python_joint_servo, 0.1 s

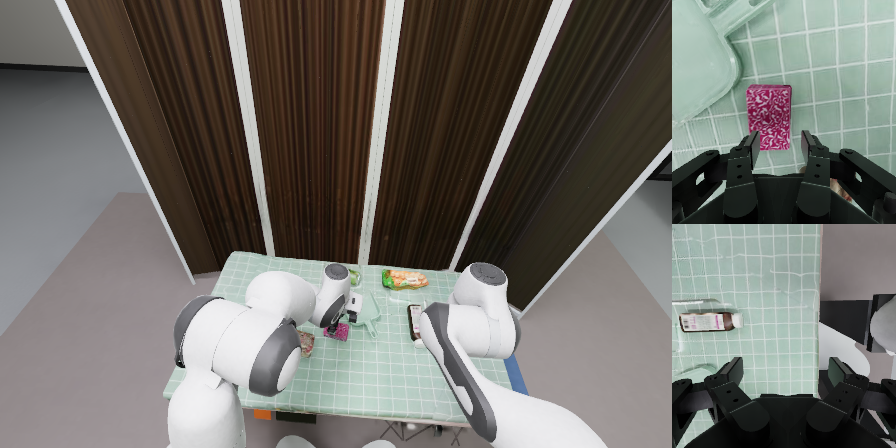R joints 0 -40 0 -154 -1 113 46, 327 -254 310, -2 -1 -100, -100 1 2, 85. L joints -9 15 -13 -136 6 151 25, 468 56 86, -1 0 -100, -99 12 1, 42. Camera -47 44 1142, 69 3 -72, 7 -100 3
right.servo_j([-0.002, -0.693, 0.001, -2.686, -0.017, 1.968, 0.796])
right.gripper.move(0.085)
left.servo_j([-0.159, 0.269, -0.222, -2.373, 0.106, 2.628, 0.439])
left.gripper.move(0.042)

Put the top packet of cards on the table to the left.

left.servo_j([-0.168, 0.287, -0.216, -2.361, 0.119, 2.636, 0.423])
